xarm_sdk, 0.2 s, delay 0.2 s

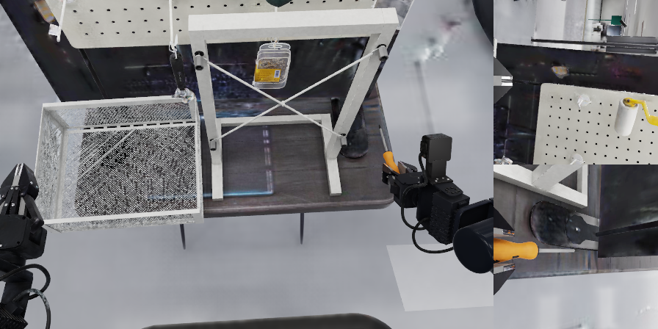R 491 -337 71, 72 11 -68, 11 -99 -5, 28. L 389 325 340, 100 1 -9, 2 -100 9, 0. Camera 137 0 925, 41 -1 -91, -3 -100 0
right.set_servo_cartesian([490.9, -336.5, 70.6, -175.9, -47.0, 3.4])
right.set_gripper_position(226)
left.set_servo_cartesian([389.3, 325.5, 340.0, 136.2, -82.9, 44.6])
left.set_gripper_position(0)

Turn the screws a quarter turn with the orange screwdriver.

right.set_servo_cartesian([516.8, -340.4, 46.4, -179.7, -47.3, 6.2])
right.set_gripper_position(0)
left.set_servo_cartesian([389.3, 325.4, 340.1, 136.6, -82.9, 44.2])
